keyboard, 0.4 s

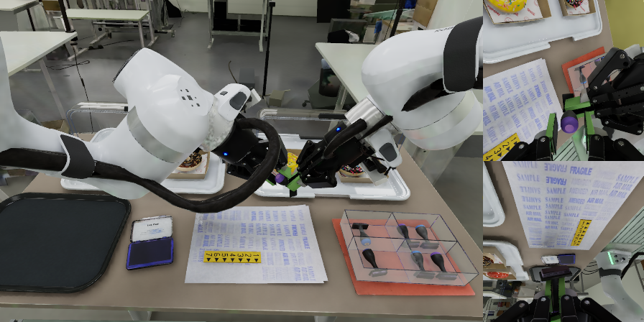R 122 407 429, -64 76 -6, 10 1 -99, 9. L 91 384 428, 73 68 9, 68 -70 -21, 37. Camera 573, 2 63 78, 100 -3 0

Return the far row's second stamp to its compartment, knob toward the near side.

R> d12 f4 i1 q4 l2 x9 L> a21 r21 s5 k1 e4 l1
